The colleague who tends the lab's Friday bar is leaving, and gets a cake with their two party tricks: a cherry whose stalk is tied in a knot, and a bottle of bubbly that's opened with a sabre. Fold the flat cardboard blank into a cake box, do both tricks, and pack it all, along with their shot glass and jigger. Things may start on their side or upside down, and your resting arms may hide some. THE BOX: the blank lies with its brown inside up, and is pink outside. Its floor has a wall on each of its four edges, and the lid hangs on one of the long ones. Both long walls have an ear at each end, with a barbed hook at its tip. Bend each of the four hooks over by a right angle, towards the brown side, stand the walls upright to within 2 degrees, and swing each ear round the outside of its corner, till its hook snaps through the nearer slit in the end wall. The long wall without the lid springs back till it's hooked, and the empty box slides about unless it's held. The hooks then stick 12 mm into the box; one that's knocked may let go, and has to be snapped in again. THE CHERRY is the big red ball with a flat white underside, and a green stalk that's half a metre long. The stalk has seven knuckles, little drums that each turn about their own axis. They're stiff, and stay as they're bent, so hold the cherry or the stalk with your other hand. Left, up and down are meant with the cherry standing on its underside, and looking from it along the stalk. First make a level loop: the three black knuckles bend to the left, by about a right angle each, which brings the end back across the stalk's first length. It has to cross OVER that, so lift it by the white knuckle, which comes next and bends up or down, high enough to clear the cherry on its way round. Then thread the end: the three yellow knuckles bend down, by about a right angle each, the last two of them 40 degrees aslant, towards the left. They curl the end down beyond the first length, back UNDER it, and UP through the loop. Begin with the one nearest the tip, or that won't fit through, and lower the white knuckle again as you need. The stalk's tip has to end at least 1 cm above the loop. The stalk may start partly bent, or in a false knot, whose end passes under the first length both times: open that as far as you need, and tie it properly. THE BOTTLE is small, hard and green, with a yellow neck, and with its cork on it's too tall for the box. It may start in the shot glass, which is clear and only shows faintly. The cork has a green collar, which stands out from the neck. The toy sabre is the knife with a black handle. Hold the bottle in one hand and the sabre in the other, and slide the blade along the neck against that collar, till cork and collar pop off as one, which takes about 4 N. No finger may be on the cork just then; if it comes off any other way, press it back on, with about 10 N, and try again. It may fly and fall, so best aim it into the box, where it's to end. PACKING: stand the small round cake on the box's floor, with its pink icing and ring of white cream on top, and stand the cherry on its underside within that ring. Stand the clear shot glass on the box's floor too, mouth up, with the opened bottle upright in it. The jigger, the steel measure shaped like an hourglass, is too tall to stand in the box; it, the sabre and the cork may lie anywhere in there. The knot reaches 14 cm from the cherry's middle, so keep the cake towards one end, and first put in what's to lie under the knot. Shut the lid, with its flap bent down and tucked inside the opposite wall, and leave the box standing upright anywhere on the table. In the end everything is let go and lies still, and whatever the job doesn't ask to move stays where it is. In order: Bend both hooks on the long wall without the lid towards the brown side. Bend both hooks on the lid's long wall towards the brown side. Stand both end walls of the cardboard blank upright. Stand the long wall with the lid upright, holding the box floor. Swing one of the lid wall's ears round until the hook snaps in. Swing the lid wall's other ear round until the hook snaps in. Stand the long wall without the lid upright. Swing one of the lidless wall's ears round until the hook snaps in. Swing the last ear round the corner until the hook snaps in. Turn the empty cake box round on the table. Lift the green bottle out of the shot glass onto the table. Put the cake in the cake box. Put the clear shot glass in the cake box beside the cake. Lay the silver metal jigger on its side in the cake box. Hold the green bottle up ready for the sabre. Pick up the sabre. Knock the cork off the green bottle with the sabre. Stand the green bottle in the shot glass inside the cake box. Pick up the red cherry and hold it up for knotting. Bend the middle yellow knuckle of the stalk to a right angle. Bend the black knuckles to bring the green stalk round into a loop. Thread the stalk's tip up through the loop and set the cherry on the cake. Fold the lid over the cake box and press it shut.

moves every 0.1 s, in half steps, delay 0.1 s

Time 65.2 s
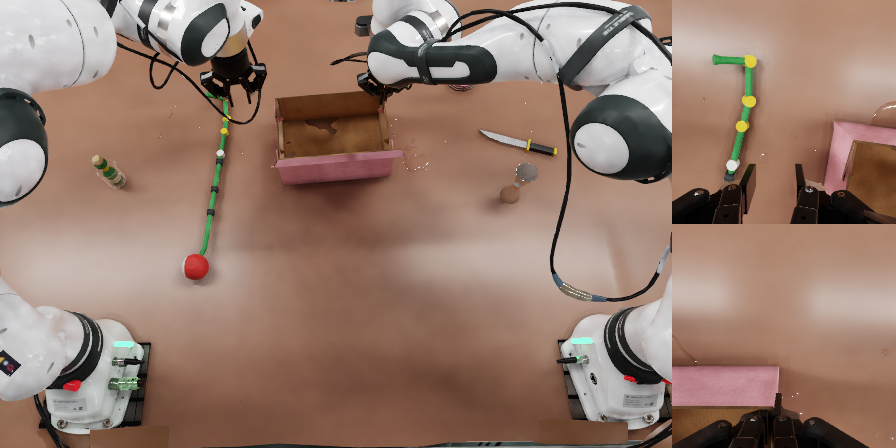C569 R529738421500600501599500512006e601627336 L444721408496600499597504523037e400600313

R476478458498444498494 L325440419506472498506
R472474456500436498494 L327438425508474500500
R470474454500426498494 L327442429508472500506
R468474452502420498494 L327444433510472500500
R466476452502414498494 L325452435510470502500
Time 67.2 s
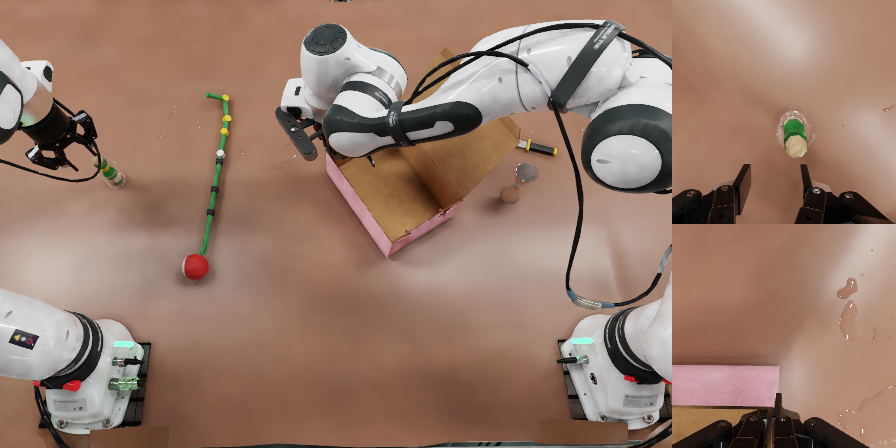C569 R498736382499600500440500580006e597625330 L368721372502600499569499573045e367588274

R456488470502410500494 L482486532504502510500
R456488474502414500494 L486490524502502508500
R458488478502420500494 L488498514
R460486482502426500494 L490500506
R462486488502434498494 L492500504
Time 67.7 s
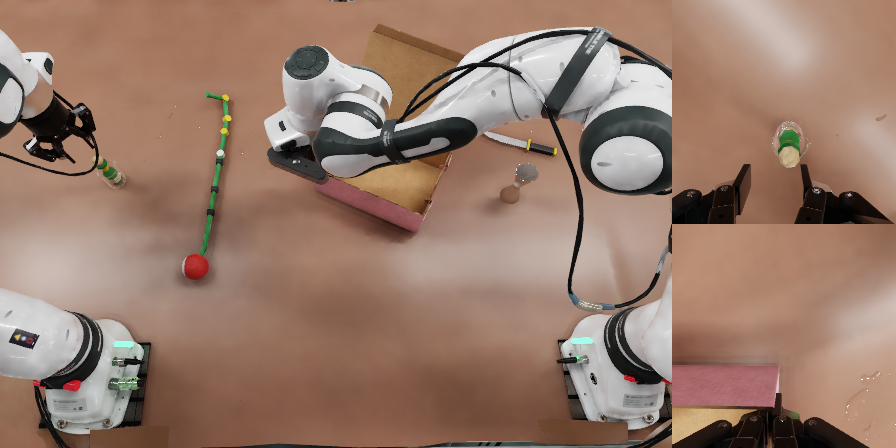C569 R491737372499600500407500536006e595627330 L366719376499600501570500572045e368588275

R464486492502440498494 L492498504
R468486496502448498494 L492498504
R470486500502454500494 L492498504
R476494508502470500494 L492498504
R484500514502482500494 L492498504
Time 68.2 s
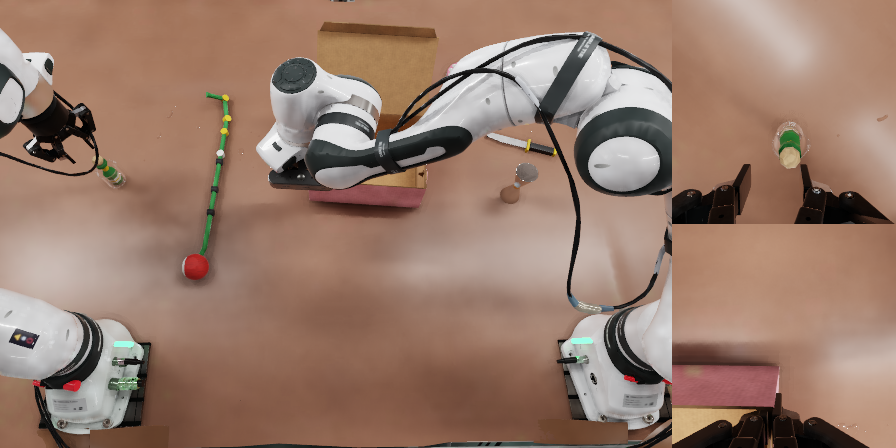C569 R486737367500600499400500501006e593629330 L366719376499600500570501572045e368588275

R488506520502490500494 L492498504
R488510522502494500494 L494498504
R486506522 L496500502
R486502522
R486502522
